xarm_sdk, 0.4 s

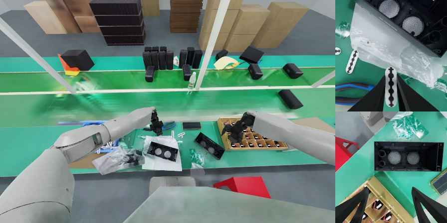R 400 -357 177, -26 22 -94, 64 77 0, 75. L 479 125 74, -36 -19 -91, -36 93 -5, 20. Base. Head 0 58. Camera 161 59 904, 54 0 -84, 0 -100 0
right.set_servo_cartesian([400.4, -357.2, 176.7, 179.7, -20.1, 140.0])
right.set_gripper_position(710)
left.set_servo_cartesian([479.0, 125.2, 73.9, -176.8, -23.7, -159.9])
left.set_gripper_position(185)
base.move(0.0, 0.0, 0.0)
head.move(0.0, 57.7)

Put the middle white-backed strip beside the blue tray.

right.set_servo_cartesian([400.6, -356.9, 176.9, 179.7, -20.1, 140.0])
right.set_gripper_position(724)
left.set_servo_cartesian([493.7, 238.2, 73.5, -177.0, -23.7, -134.0])
left.set_gripper_position(0)
